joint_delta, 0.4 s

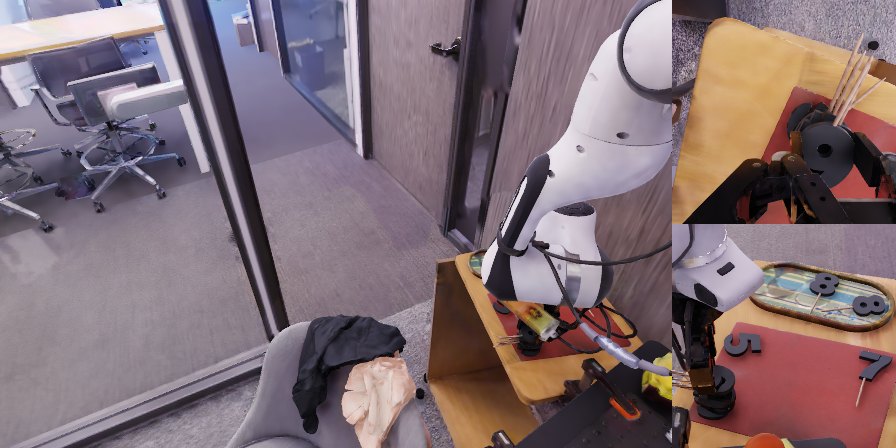R joints -7 29 -3 -151 33 180 48, 360 -113 61, -1 0 -100, 100 -1 -1, 42. Camera 64 439 839, 71 -31 -64, -47 -88 -10

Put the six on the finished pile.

R499499500500499500500459
